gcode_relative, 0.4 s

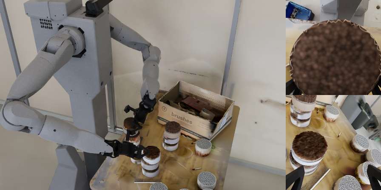R 477 -318 240, 58 66 -47, 81 -44 39, 90. L 331 -40 145, -40 -5 -91, -12 99 0, 89. Camera 898 -1445 1403, -29 77 -56, 94 35 0

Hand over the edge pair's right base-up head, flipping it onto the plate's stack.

T1 G91 G1 X35.5 Y-43.8 Z-34.4 A-7.8 B11.7 C-1.5 S89.8
T2 G91 G1 X-2.6 Y1.1 Z-3.1 A0.6 B0.2 C-0.4 S70.2
